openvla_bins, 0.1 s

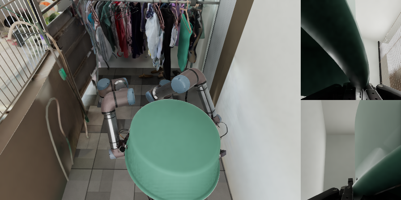R 388 332 1116, -18 10 -98, -98 2 18, 8. L -138 287 1159, 1 9 -100, -98 -20 -3, 7. Camera 1696, 0 -71 -71

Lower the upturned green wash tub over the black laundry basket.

128 132 131 128 128 128 1 128 132 131 128 128 128 0
